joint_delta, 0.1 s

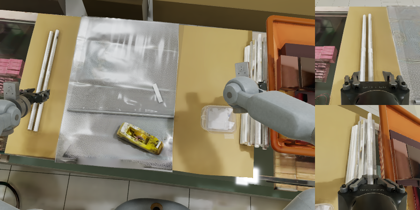R joints -132 -55 70 99 141 -23 61, 587 -341 99, 46 -44 -78, -1 -88 48, 13. L joints 104 34 -14 -101 -125 -4 -3, 511 489 40, 62 2 -79, 2 -100 0, 59. Camera 103 -9 1155, 33 3 -94, 10 -100 0

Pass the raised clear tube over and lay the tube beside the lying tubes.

R500500500500500500500487 L488504508495498504501501
